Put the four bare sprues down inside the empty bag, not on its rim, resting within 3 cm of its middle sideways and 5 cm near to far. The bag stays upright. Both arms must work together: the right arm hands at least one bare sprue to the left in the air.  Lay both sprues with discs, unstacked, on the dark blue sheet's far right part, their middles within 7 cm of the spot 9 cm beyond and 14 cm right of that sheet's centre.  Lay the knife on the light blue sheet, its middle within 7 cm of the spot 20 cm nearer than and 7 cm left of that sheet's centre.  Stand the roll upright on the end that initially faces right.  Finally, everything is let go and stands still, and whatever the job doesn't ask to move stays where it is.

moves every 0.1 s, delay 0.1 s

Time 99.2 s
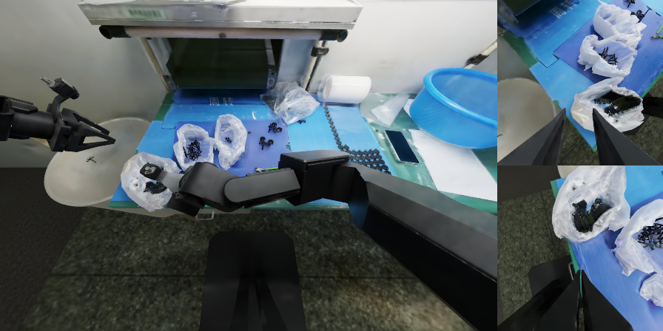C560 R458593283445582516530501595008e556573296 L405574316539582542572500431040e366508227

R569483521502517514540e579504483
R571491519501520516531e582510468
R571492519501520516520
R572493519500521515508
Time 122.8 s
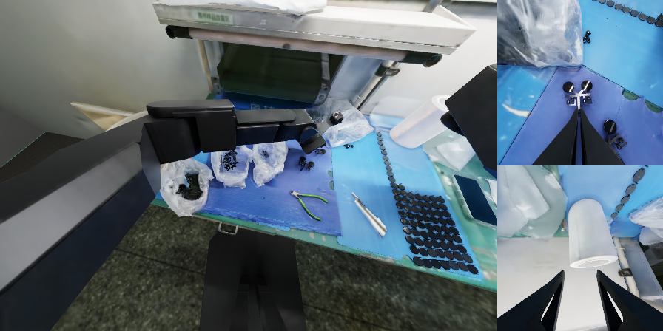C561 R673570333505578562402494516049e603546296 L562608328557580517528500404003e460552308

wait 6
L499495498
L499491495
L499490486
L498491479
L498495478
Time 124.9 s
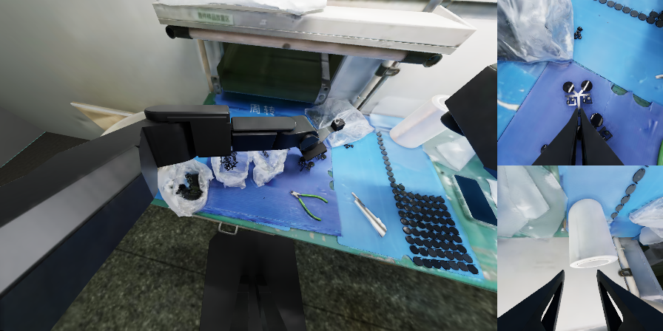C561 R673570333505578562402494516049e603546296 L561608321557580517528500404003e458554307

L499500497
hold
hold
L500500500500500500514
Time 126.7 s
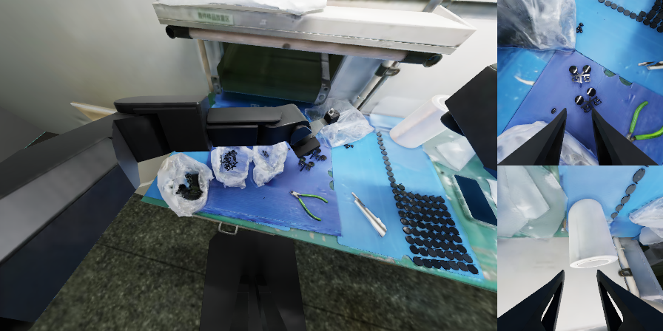C561 R673570333505578562402494516049e603546296 L546595317552584517532499405039e444548308

L468461489500499500500
L475467490500500500500
L485477493
L491482496501500500500
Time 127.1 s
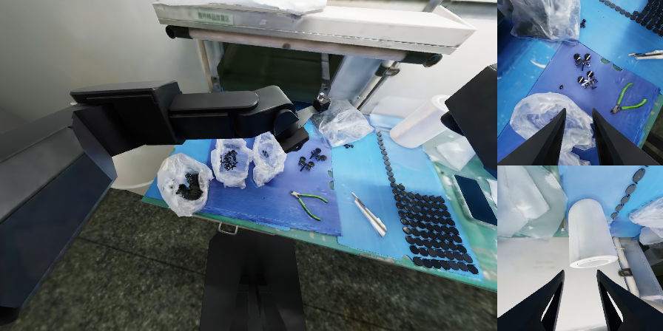C561 R673570333505578562402494516049e603546296 L535585314550585517534499406039e434544308

L496489498
L500491498
L500493500
L500494501
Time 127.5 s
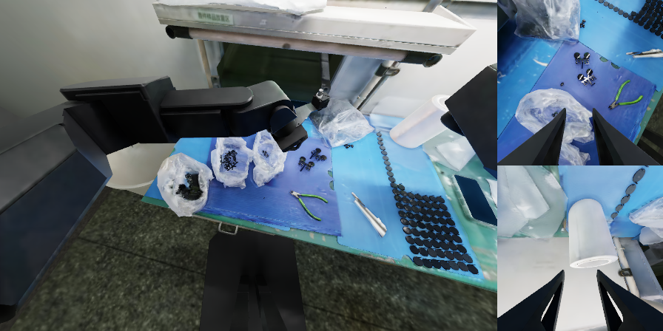C561 R673570333505578562402494516049e603546296 L533583313550585518534499406039e432542308

L500494501
L500495501
L500497500
hold
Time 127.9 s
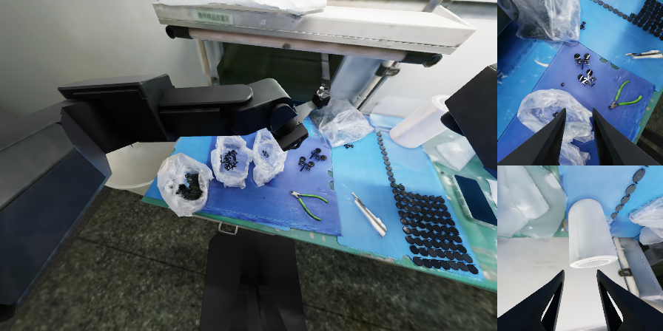C561 R673570333505578562402494516049e603546296 L533582313550585518534500406039e432541308

hold
hold
hold
hold
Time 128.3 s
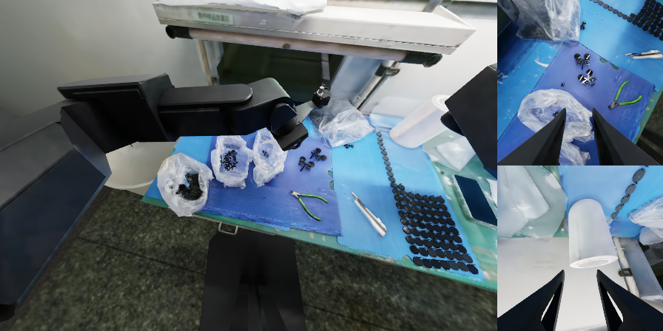C561 R673570333505578562402494516049e603546296 L533582313550585518534500406039e432541308

hold
hold
hold
hold
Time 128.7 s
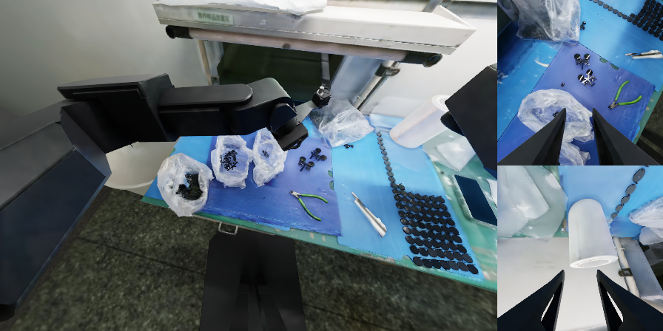C561 R673570333505578562402494516049e603546296 L533582313550585518534500406039e432541308

hold
hold
hold
hold
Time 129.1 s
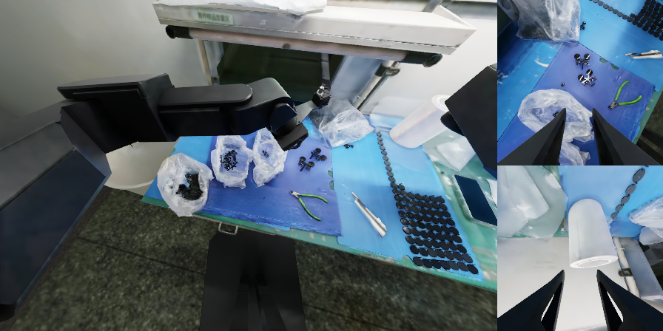C561 R673570333505578562402494516049e603546296 L533582313550585518534500406039e432541308

done
